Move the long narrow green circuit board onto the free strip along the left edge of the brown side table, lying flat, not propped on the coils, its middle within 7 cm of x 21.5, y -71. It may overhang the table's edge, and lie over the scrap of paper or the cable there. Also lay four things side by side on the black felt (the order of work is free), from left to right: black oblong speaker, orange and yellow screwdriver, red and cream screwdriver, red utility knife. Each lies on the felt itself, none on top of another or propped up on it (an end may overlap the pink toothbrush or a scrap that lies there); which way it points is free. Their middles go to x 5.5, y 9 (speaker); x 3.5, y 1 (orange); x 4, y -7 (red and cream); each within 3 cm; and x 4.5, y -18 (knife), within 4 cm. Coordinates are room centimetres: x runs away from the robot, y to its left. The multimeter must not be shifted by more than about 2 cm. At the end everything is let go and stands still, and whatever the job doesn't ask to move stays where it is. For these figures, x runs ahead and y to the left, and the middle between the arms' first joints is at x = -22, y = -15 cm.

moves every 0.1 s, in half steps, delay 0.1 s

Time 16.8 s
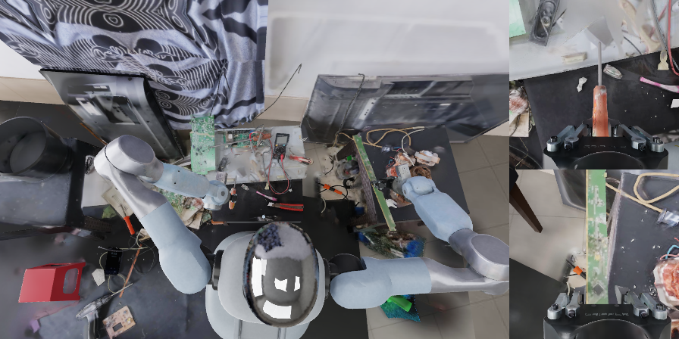C572 R649812336492593536597499524042e651680242 L477813312516598514598485486021e412667308

R569528497500516498490 L501528446496488499490
R543516497500510498490 L499516463496494499490
R528524495 L499518471e483534496
R520530499 L498522476e483538498
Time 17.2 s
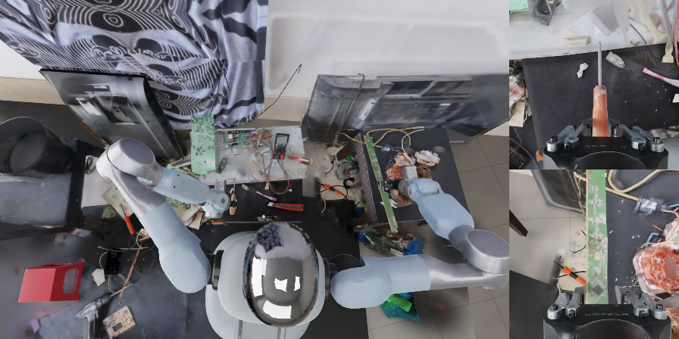C572 R657816337495593537599498517042e651681246 L477816306517598514598485491021e410673309

R523534494 L499524471498498500490
R519528493500502500490 L499518478
R517522494 L499516478
R515518494 L498514482
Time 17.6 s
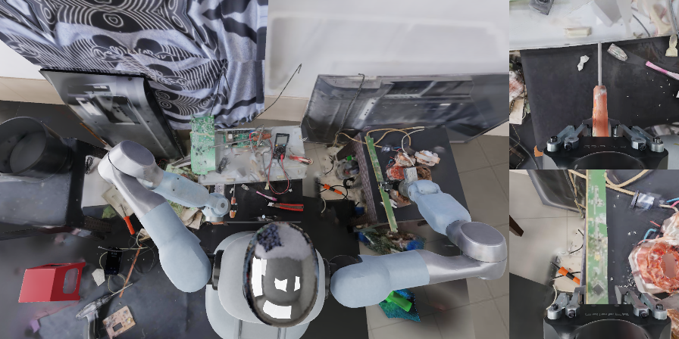C572 R661821336495593537599499516042e650682251 L477819303517598514598484492021e408678309

R512514497 L496512484498498500490
R510512498498502499490 L497512486e493516498
R509512496 L496512484
R510512498 L499510486
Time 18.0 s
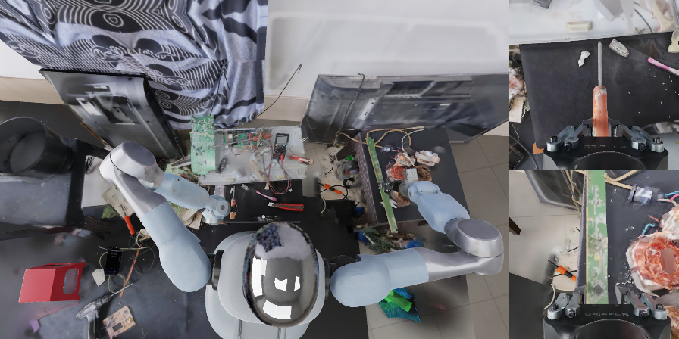C572 R662823336496593536599499515042e650682253 L477821301517598514599484493021e408680309

R509512496 L497510488
R507508496 L498508490
R506504499 L498506492
R504502499 L499504494
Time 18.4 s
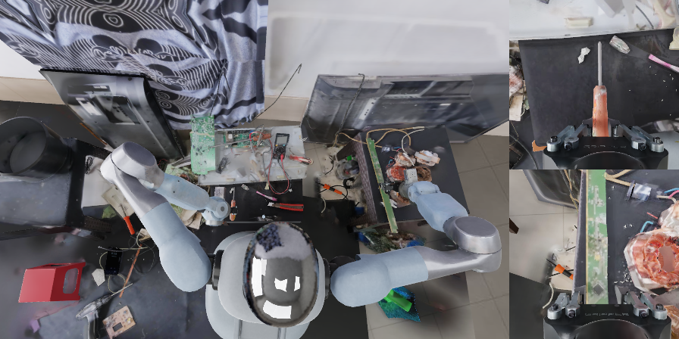C572 R663824336496593536599499515042e650683254 L477822300517598514599484493021e408681309

R501502498 L499504494
R501502498 L499502496
R501502498 L500502498
R501502498
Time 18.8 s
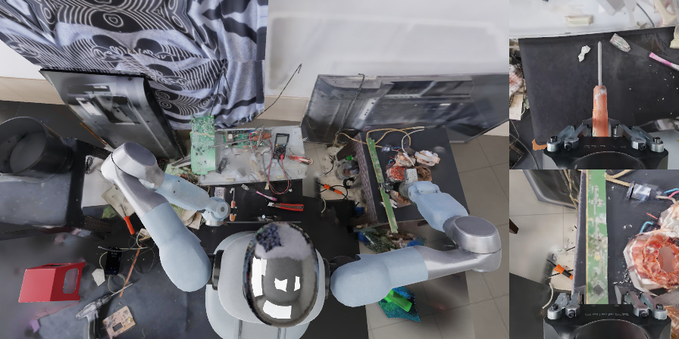C572 R663825336496593536599498515042e649683255 L476822299516598513599485493021e408682310

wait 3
R502510500 L500510500
R502520500 L500518500
R502514500 L500514498
R502512500 L500512500
R500512502 L502512500
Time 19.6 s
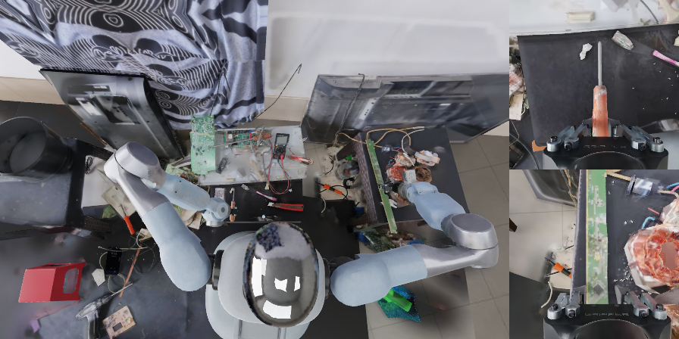C572 R663828336496593536599498515042e649684257 L476825299516598513599485493021e409684311

R500514500 L502512500
R500512500 L502512500
R500510500 L502512500
R500510502 L502510500
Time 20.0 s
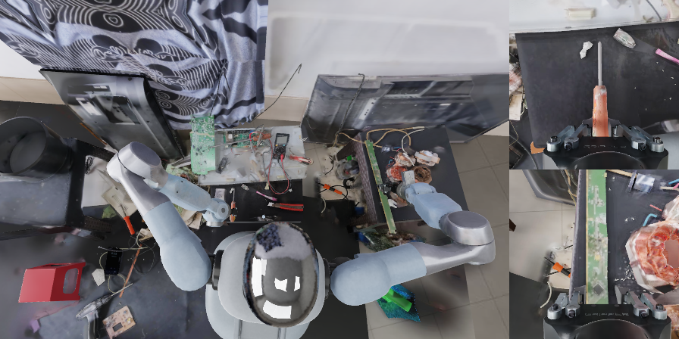C572 R663830336496593536599498515042e649685259 L476828299516598513599485493021e410686312

R502508501 L502508500
R500502502500500500514 L500502502500500500526
R500498500500502500514 L502498500500500500526
R499498502500500500511 L502498500500500500522
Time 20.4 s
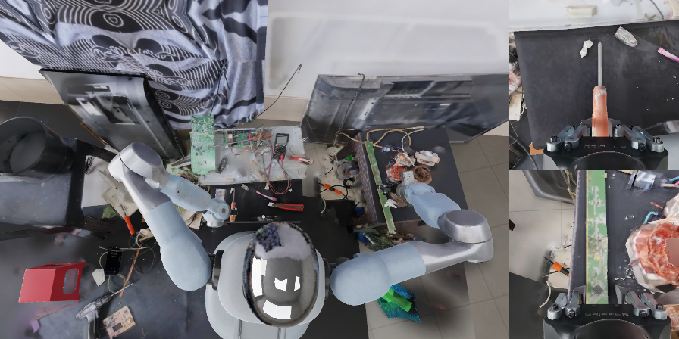C572 R664831336497593536599498515051e648686260 L476829299516598513599485493040e410687312

R498498500 L500498500500500500506
Re502502491 Le492502494
hold
hold
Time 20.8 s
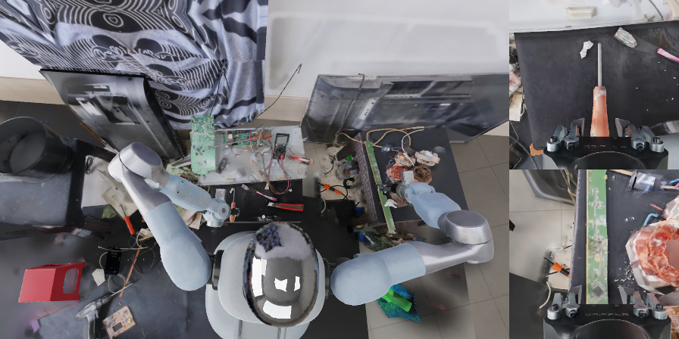C572 R663831336496593536599498515054e649686259 L476828300516598514599485493046e410687312

hold
hold
hold
hold
hold
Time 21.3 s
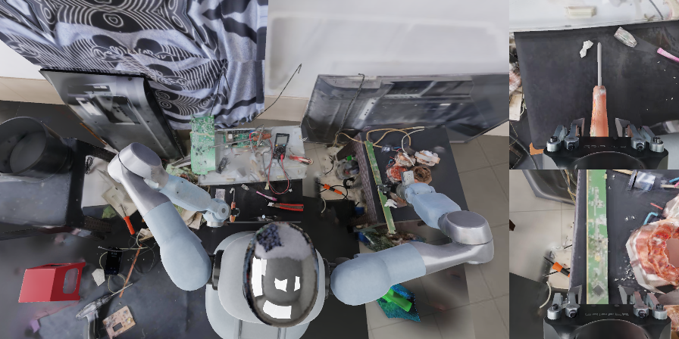C572 R663831336496593536599498515054e649686257 L476828299516598513599485493046e409686311

hold
R500478500 L500490500
R500458500 L498480499
R489438505504498501500 L496464501
R474430504504494501500 L492456500
R449450501503486503500 L493460504
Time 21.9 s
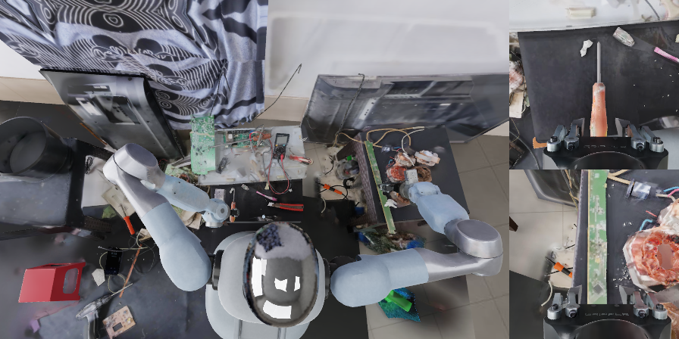C572 R662821334496593536599498517054e651684248 L475823298516598513599485493046e407683309

R428468502505480505500e509518438 L494468510e475474475
R424480492505480505500e509528438 L493472512e477478475
R422484493505482505500 L495474522504502499500
R420482495503478503500 L492478527504504501500
